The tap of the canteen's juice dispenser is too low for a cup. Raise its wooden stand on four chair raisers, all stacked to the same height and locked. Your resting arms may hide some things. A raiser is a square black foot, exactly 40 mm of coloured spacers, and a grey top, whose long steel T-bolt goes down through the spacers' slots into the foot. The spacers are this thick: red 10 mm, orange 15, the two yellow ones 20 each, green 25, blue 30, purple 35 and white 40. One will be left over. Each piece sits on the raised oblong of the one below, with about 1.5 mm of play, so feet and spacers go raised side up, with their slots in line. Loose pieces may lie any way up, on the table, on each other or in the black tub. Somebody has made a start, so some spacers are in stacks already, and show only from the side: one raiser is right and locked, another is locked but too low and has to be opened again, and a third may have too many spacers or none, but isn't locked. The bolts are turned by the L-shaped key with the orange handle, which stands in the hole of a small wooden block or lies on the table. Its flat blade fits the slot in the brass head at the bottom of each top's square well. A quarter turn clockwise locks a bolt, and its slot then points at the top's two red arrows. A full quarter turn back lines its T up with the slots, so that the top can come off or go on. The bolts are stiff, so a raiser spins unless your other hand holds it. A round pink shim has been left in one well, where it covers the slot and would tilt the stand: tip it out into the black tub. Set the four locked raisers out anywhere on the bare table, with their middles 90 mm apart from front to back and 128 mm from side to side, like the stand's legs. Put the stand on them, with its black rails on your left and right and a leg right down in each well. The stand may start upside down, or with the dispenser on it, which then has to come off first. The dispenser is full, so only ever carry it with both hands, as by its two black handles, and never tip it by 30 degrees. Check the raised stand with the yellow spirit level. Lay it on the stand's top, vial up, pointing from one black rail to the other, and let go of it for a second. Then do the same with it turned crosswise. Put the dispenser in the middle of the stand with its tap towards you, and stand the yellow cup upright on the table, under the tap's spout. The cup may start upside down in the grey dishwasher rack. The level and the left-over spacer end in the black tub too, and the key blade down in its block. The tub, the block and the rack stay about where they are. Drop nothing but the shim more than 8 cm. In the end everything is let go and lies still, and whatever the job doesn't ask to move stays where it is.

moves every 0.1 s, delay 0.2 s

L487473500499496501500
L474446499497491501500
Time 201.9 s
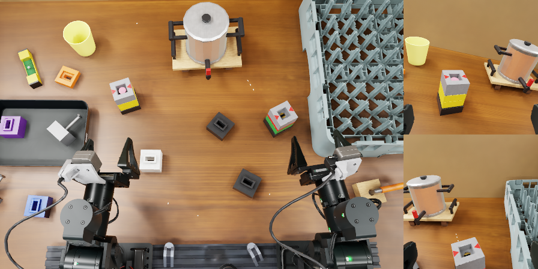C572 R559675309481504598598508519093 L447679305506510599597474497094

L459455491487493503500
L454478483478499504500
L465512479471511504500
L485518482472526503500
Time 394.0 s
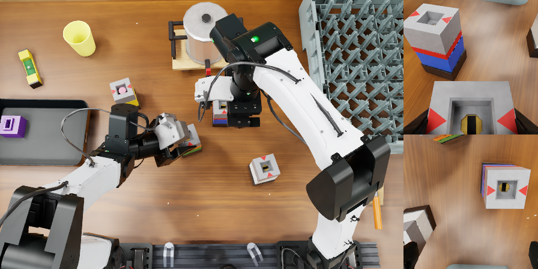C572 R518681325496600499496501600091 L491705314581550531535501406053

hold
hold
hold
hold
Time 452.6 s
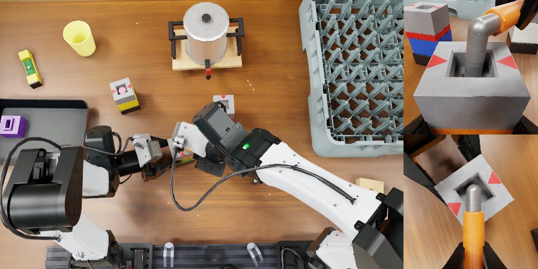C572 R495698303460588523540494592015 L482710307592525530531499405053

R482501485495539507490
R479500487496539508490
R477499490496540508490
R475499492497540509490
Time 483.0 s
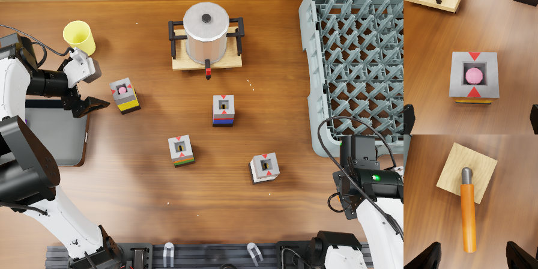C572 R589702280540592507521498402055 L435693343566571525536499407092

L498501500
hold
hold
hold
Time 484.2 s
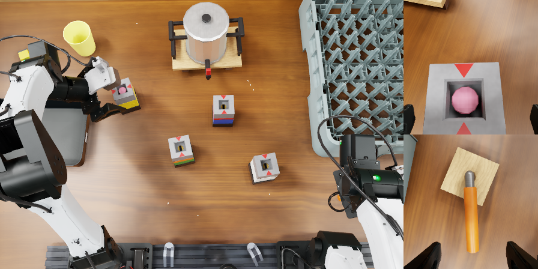C572 R589701280541591507521498402055 L444705345566571524533502406092

L509500503498498499500
L508500501498499499500
L507500499497499499500
L507500499
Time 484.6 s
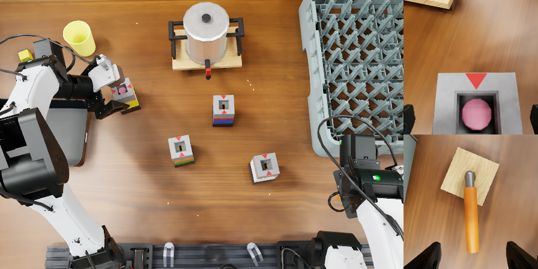C572 R589701280541591507521498402055 L445705347565571526535502406092

L507500499
L507500499
L505500499
L503500500
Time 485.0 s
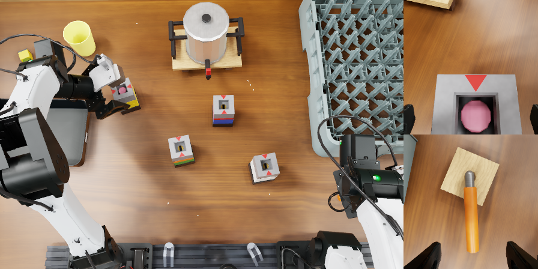C572 R589701280541591507521498402055 L446705347566571525535501406092

hold
hold
hold
hold
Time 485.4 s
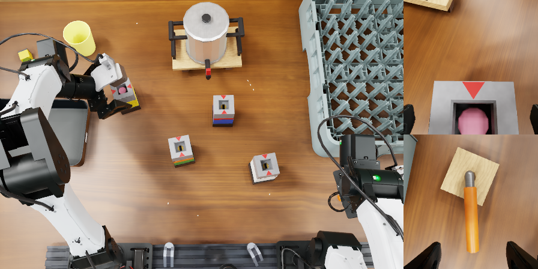C572 R589701280541591507521498402055 L447705347566571525536500407092

hold
L500500500500500500460
L500500500501500500460
L500500500500500500470
L500500500500500500489
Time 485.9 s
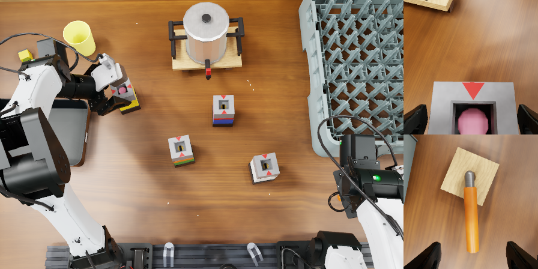C572 R589701280541591507521498402055 L447705347566571525536500407053

L500500500501500500490
L500500500501500500490
L500500500500500500490
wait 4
L498483503503500501490
L497466506505500501490
L489448506507499504490
L481430508510498507490
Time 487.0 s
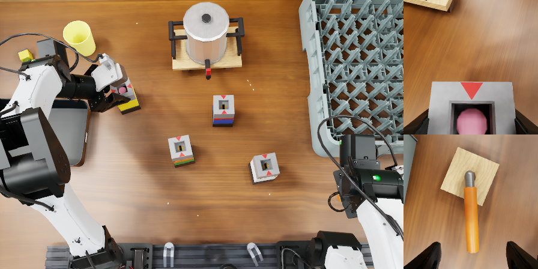C572 R589701280541591507521498402055 L447705345566572522536496407053

L463414505514496514490
L448407499516494520490
L437412492515493525490
L434421488512493527490
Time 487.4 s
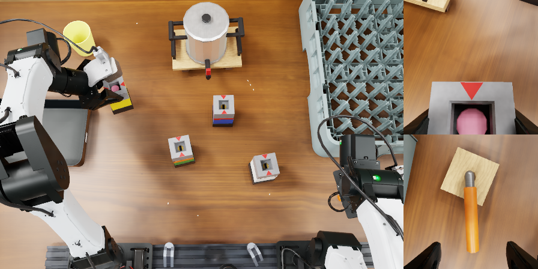C572 R589701280541591507521498402055 L440690342558578523539498408053

L435439480506495528490
L434452473501495529490
L432483467496495529490
L431508465493496528490
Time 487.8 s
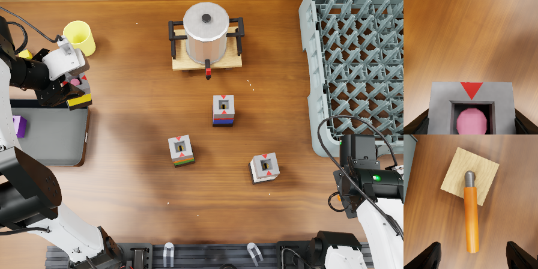C572 R589701280541591507521498402055 L422675335536590524545506411053

L433526464490496527490
L435534464489497526490
L440527471491498525490
L444519476492498524490
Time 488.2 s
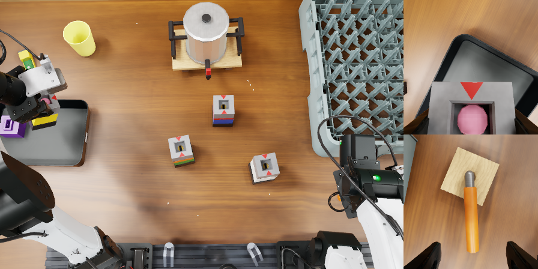C572 R589701280541591507521498402055 L401688324510599512548506413053

L453505485496499521490
L460497490498499518490
L472492493499500513490
L481490494499500509490
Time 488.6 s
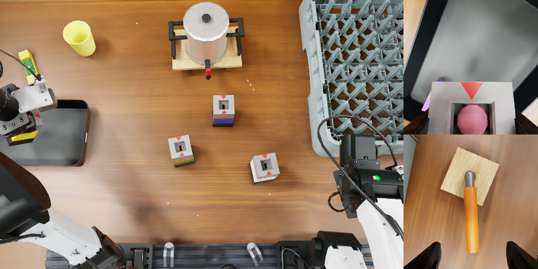C572 R589701280541591507521498402055 L390694320494600508548510413053

L487490495500500506490
L488490496501500505490
L489490497501500504490
L489489497501500504490
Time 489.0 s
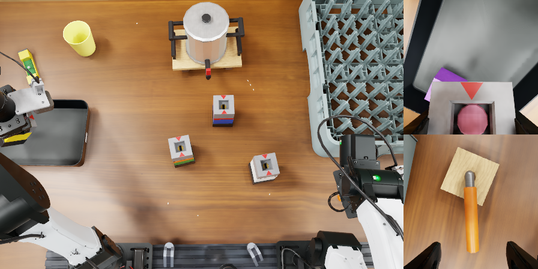C572 R589701280541591507521498402055 L388694320490599506548510413053

L490489498501500504490
L493490500501500504490
L496490502502500503490
L497490503503500502490
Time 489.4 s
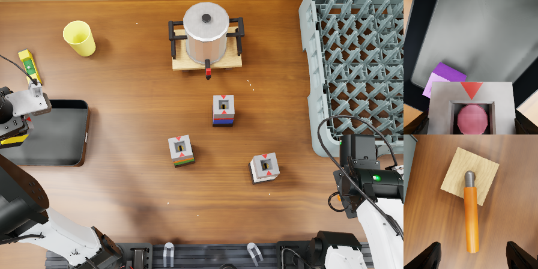C572 R589701280541591507521498402055 L386694318488599505548510413053

L498490503503500501490
L498491503503500501490
L499492503
L500496501
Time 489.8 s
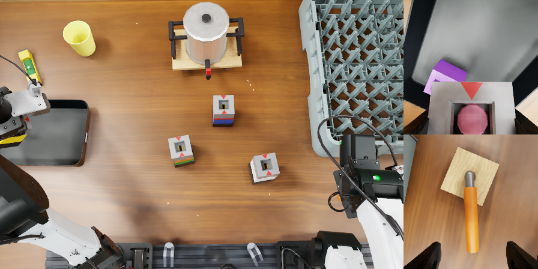C572 R589701280541591507521498402055 L385692319487599506547512413053

hold
hold
hold
L506501500496501506490
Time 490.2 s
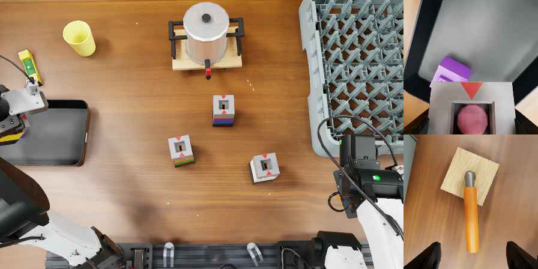C572 R589701280541591507521498402055 L385691319486599507547513413053

L512502500493502513490
L511503499489501522490
L509507497486500528490
L500510492483497533490
L493510487482495536490
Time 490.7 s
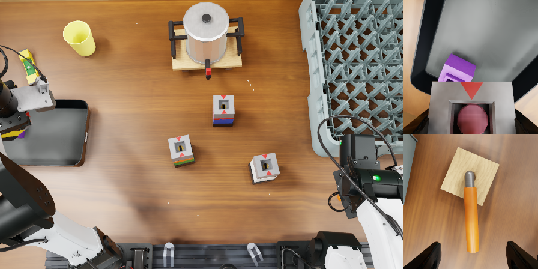C572 R589701280541591507521498402055 L389690322467594502540515409053

L489506487482495539490
L487506487482495541490
L487506489481495542490
L487508489480496542490
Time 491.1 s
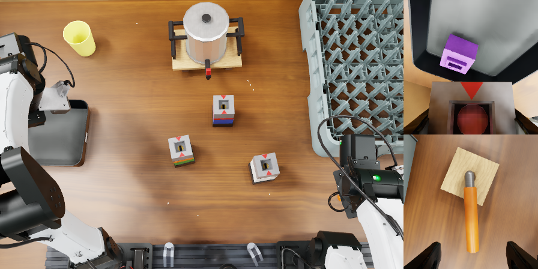C572 R589701280541591507521498402055 L388689321438578490535517408053

L487504490480496543490
L488498492481497545490
L490493495485498543490
L491489501489500541490
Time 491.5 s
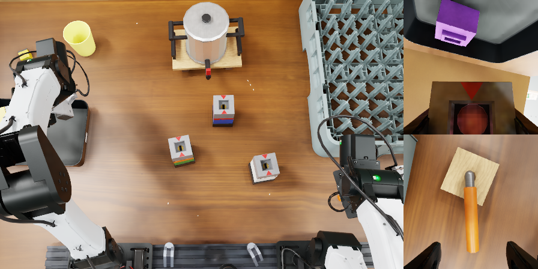C572 R589701280541591507521498402055 L386691320419553477534511407053

L493482503495502536490
L495478505500503532490
L497484507503505524490
L498494513508506518490
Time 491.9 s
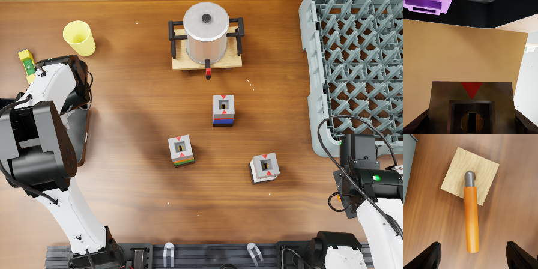C572 R589701280541591507521498402055 L384687315409525466535502406053

L500500513505507512490
L501502511500506509490
L502503509497506508490
L502503509496506507490
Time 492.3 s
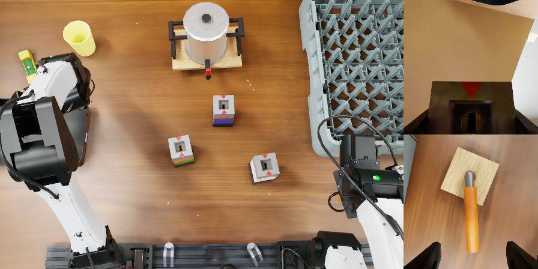C572 R589701280541591507521498402055 L383685316407519468535515407053

L502504509497505506490
L501501505497504504490
L500500503498503503490
hold
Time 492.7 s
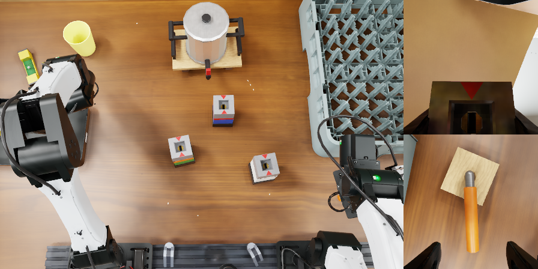C572 R589701280541591507521498402055 L384686318405513472530514406053

hold
L501501497
L501502497
L501501497
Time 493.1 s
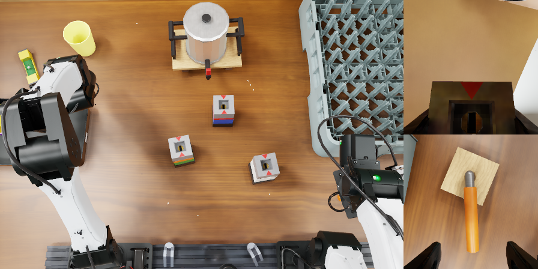C572 R589701280541591507521498402055 L383685319404511473528515405053

hold
hold
hold
hold
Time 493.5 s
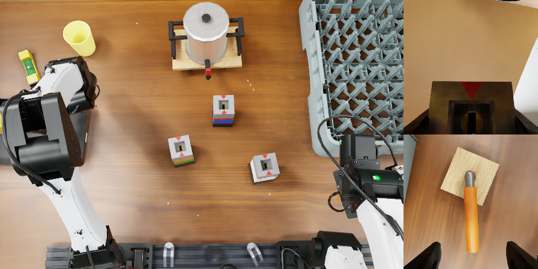C572 R589701280541591507521498402055 L383686318404511473528513405053

hold
L499494495506499492490
L498490492510498485490
L497487492507500475490
L496490497505502469490
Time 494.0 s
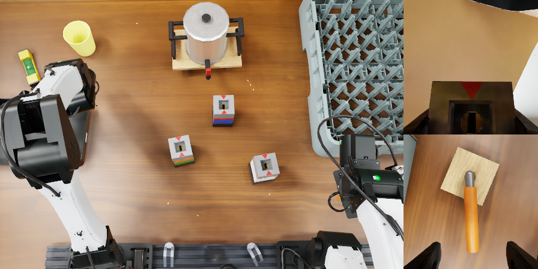C572 R589701280541591507521498402055 L384685318405521475530525408053

L494503498504503464490
L495512500505504462490
L497513503509504461490
L499509506513503461490
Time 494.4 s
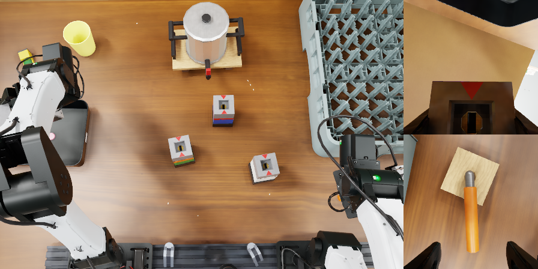C572 R589701280541591507521498402055 L383684317415548478536522409053

L500504509516503462490
L501503511518502462490
L504503512518503462490
L506503514519504461490
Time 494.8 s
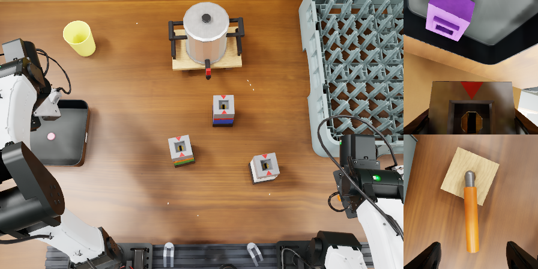C572 R589701280541591507521498402055 L381689316443581486544516412053

L520498519520506461490
L533494524520509461490
L560487530518513461490
L581481534516516461490
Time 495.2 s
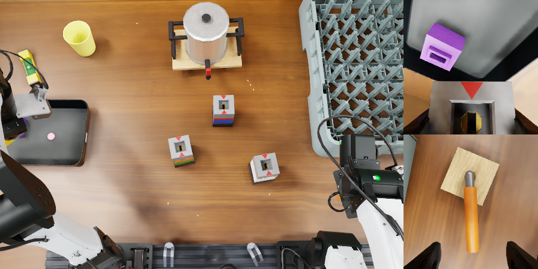C572 R589701280541591507521498402055 L384690316471596496547511412053

L591478533514516463490
L597475534513515465490
L597478528510513465490
L596482523508512465490
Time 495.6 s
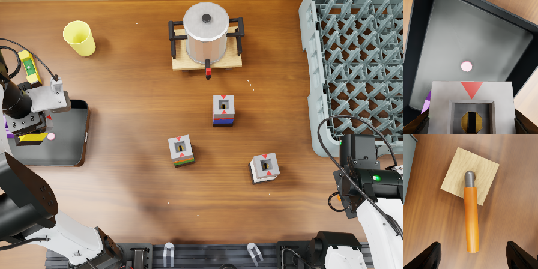C572 R589701280541591507521498402055 L408688321504600502534500406053

L595493521507510464490
L596503520505509463490
L596511517503509462490
L596515516501508462490
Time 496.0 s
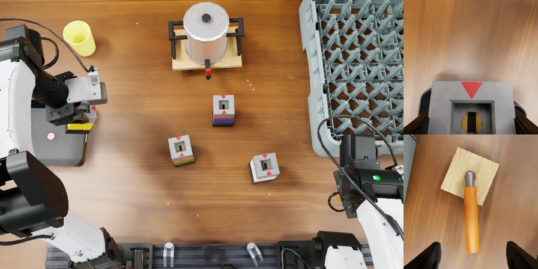C572 R589701280541591507521498402055 L435687326530595503517498402053

L587512516500507463490
L579507514499506465490
L560497513500503469490
L547491512500501473490
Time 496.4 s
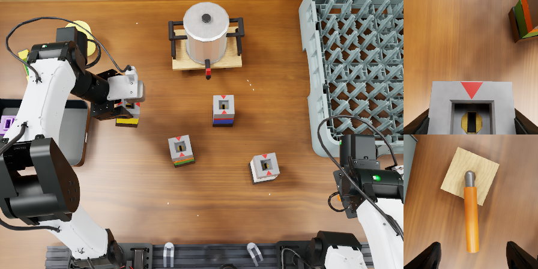C572 R589701280541591507521498402055 L461694332554584502503500400053

L532489507499499478490
L523490505498498482490
L519492503497498484490
L517493502497498486490
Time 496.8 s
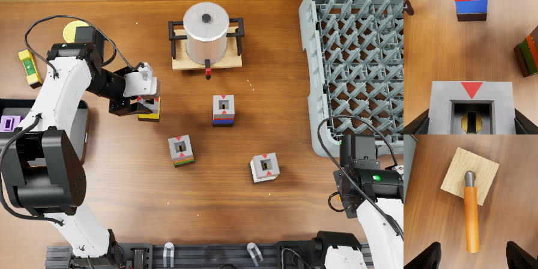C572 R589701280541591507521498402055 L466694334561579503501503400053

L516494502497498486490
L516494502496498486490
L515494501497498487490
L512493501498499489490
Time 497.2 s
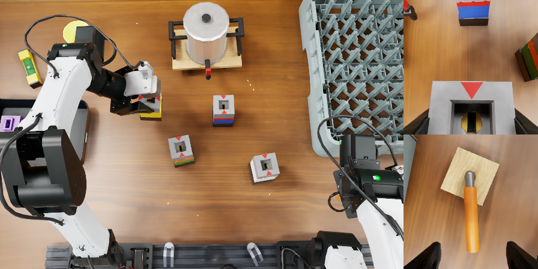C572 R589701280541591507521498402055 L467694335563577503502502400053

L510491501500499491490
L508492501500500493490
L505494501500500495490
L503497501
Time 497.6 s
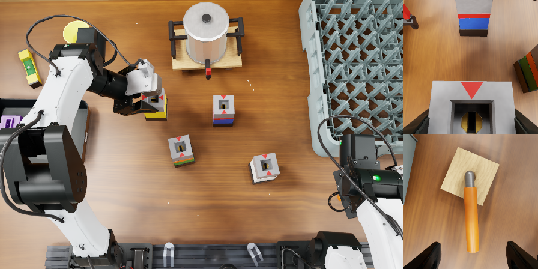C572 R589701280541591507521498402055 L470693335569572502504500400053

L501498501
hold
hold
hold
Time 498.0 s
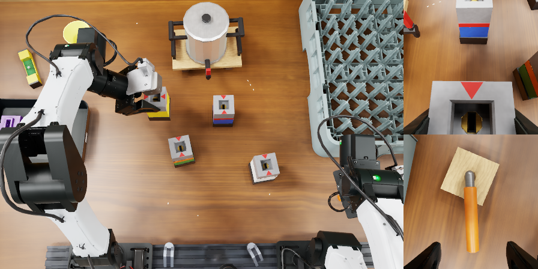C572 R589701280541591507521498402055 L471692335571570502504500400053

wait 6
L506507497499501501490
L513515494
L520523493
L523529489496500501490
L520526492496499501490
L517522495497498501490
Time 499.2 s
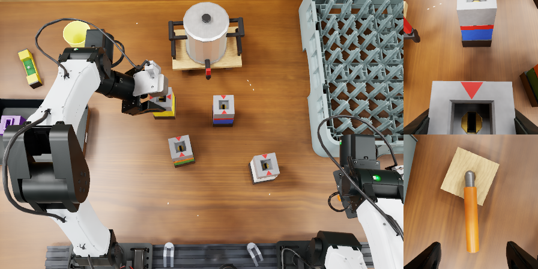C572 R589701280541591507521498402055 L477697336571570504501504400053

L511516497498497501490
L508512498498497501490
L504509496497498501490
L502507495497499501490
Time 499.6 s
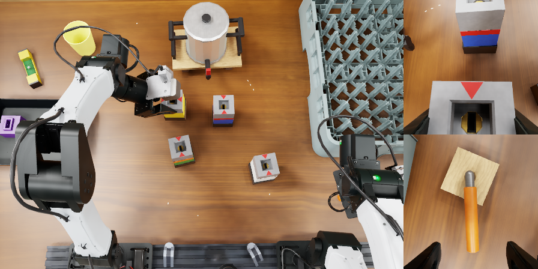C572 R589701280541591507521498402055 L481700338571570506503506400053

L501508494497499501490
L501507494497500501490
L500507494
L501507494
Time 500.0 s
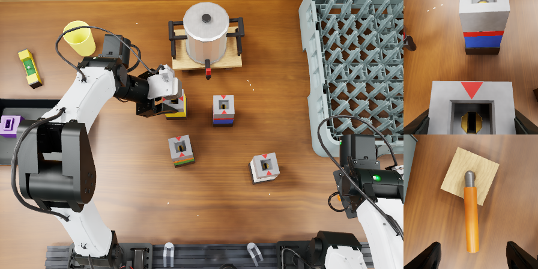C572 R589701280541591507521498402055 L481701338571570506504505400053

L500505494
L500504495
L500502497
L500501498
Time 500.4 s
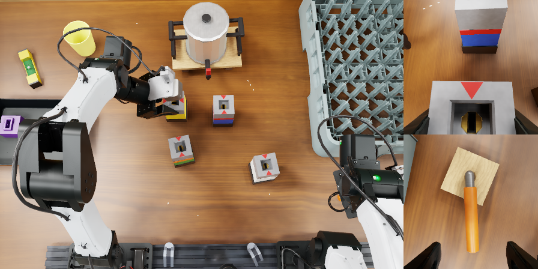C572 R589701280541591507521498402055 L481702337571571505503503400053

hold
hold
hold
hold
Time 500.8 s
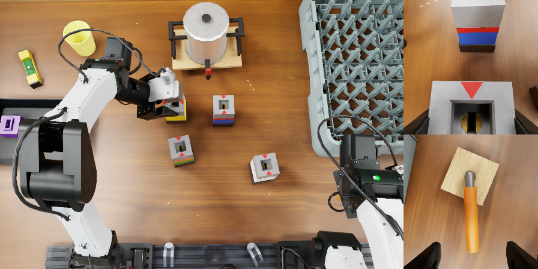C572 R589701280541591507521498402055 L481703336570571504503503400053

L500501500
L500503499499500500490
L500505499
L500507500498500501490
L500508499
L500508500
L500504500
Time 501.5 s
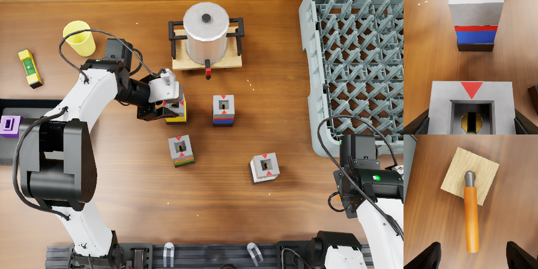C572 R589701280541591507521498402055 L481704336570571503503501400053

L500503501
L500502502
L500502501
L500502502
L500501502
hold
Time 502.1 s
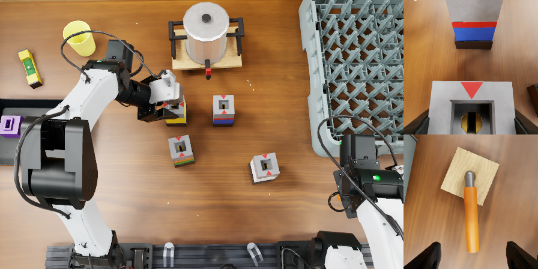C572 R589701280541591507521498402055 L481705335570572503503500400053

hold
hold
R496479511500497501527 L500500501500500500540
R492457522500494501527 L500500501500500500540
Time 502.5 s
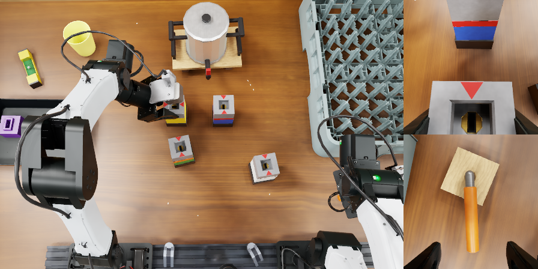C572 R589701280541591507521498402055 L481705335570572503503500400053

R478459547499485502513 L500500501500500500524
R466476561496477504500
R458496564491473505500 L487487505502499500500
R457503564490471506500 L475473510504498500500
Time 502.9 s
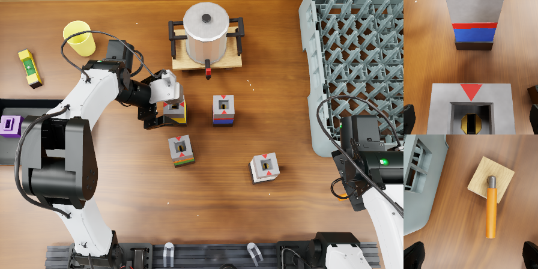C572 R583689293538592511535497406081 L481705335570571503503500400092

R456502568493470507500 L469465509505499500500
R456501569494469507500 L465464509506499500500
R456501560493467507500 L475472501505502501500
R456502550492465507500 L483478497505503501500
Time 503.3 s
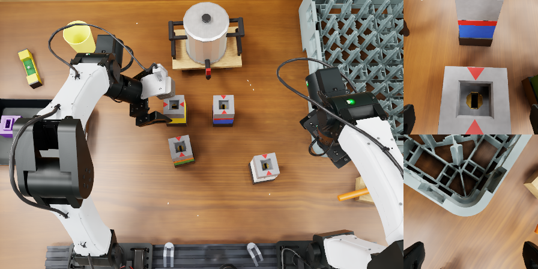C572 R569689315529595512562491422081 L474699336570571502506496400092

R459501516491463507500 L490484497505503501500
R463502485490462507500 L492486500506502500500
R465501463490461507500 L492486503506501500500
R467502449490461507500 L493486503506500501500
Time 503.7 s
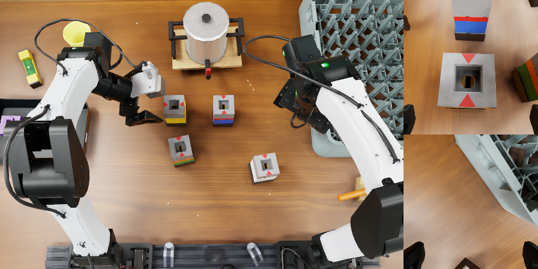C572 R556690324518597513586491449081 L472697334571571499504495400092

R467502447490462508500 L493487503505500501500
R468503449489462508500 L494487503505500501500
R471504456490466507500 L494488503505500501500
R474505460491470507500 L496492502503500501500
